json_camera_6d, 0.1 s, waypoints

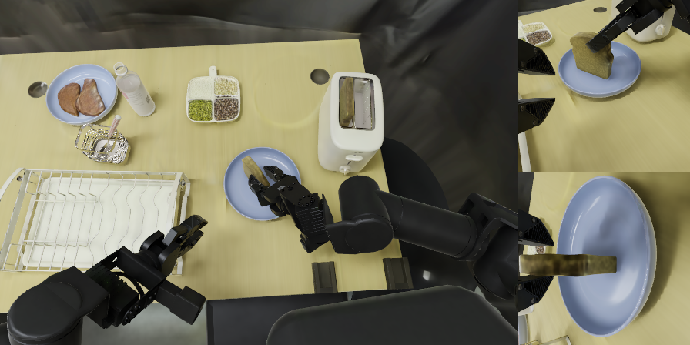R 0 12 789, -39 -33 86, -84 52 -18, 35. L -132 121 687, 39 -26 88, -37 83 41, 29. Camera 844, 0 -33 -94
{"right": {"position": [0.000, 0.012, 0.789], "rotation": [0.391, 0.789, 0.473, -0.835, 0.520, -0.177], "gripper": 0.035}, "left": {"position": [-0.132, 0.121, 0.687], "rotation": [0.841, 0.490, -0.229, -0.371, 0.831, 0.414], "gripper": 0.029}}

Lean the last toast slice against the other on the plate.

{"right": {"position": [0.008, 0.019, 0.767], "rotation": [0.384, 0.794, 0.471, -0.839, 0.513, -0.180], "gripper": 0.036}, "left": {"position": [-0.133, 0.120, 0.687], "rotation": [0.841, 0.491, -0.228, -0.372, 0.830, 0.415], "gripper": 0.030}}
